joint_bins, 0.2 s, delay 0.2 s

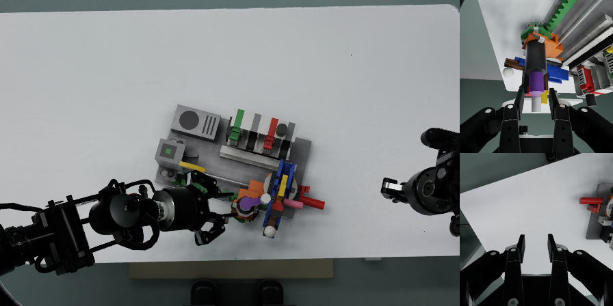R joints 137 -33 -78 101 3 35 -21, 311 -302 213, 4 -1 -100, 27 96 0, 35. L joints -82 39 15 -106 -78 14 10, 309 28 169, 12 -70 -71, 99 16 1, 37. Camera 186 27 1243, 21 0 -98, -1 -100 0

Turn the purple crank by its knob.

128 128 128 128 128 128 128 103 119 148 135 121 146 128 142 110
